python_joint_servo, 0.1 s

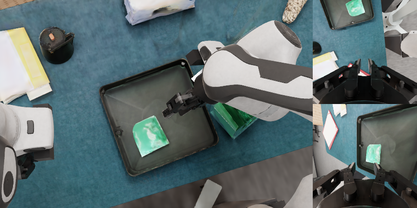R joints 54 -24 -52 -161 33 141 -73, 344 -110 164, -6 63 -78, 8 -77 -63, 47. L joints -13 -42 5 -157 4 115 44, 320 209 286, 0 0 -100, -98 17 0, 21. Camera 142 1 1005, 27 -8 -96, -29 -96 0
right.servo_j([0.942, -0.422, -0.910, -2.818, 0.572, 2.455, -1.270])
right.gripper.move(0.047)
left.servo_j([-0.227, -0.728, 0.086, -2.733, 0.065, 2.005, 0.771])
left.gripper.move(0.021)

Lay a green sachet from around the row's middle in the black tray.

finish()
